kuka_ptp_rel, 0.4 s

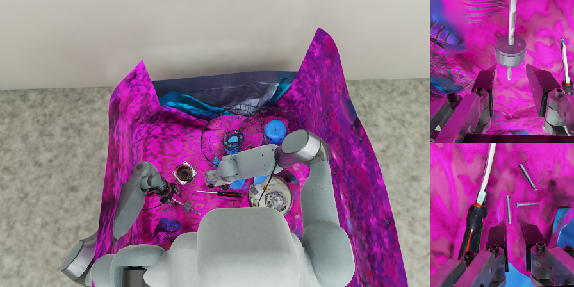R joints 6 84 -107 73 57 -28 -11, 347 17 40, 1 13 -99, 98 18 3, 13. L joints 59 -49 2 -90 -147 11 -75, 266 196 96, -19 -32 -93, 87 -50 0, 29. Camera 36 47 1583, 31 -1 -95, -3 -100 0

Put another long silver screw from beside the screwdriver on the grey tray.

R: PTP_REL {A1 -2.17, A2 1.31, A3 -0.26, A4 -3.44, A5 -0.46, A6 1.00, A7 -0.47}
R: GRIP(13.1)
L: GRIP(29.9)
